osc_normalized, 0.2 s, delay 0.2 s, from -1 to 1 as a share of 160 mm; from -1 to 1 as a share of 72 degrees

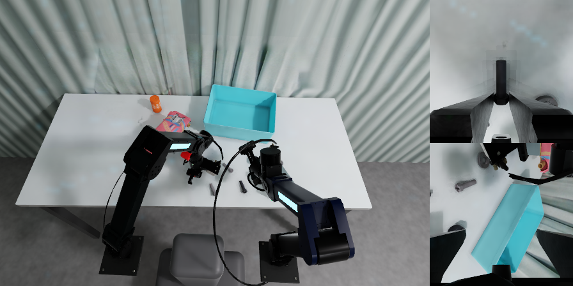R 332 -152 174, 71 34 -61, 46 43 78, 97. L 332 36 24, -2 -6 -100, 97 -26 -1, 21. Camera -142 -32 1003, 54 0 -84, 4 -100 2

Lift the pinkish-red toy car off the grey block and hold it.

[0.000, 0.000, 0.000, 0.000, 0.000, 0.000, -1.00, 0.002, -0.002, -0.023, 0.000, 0.000, 0.000, 1.00]
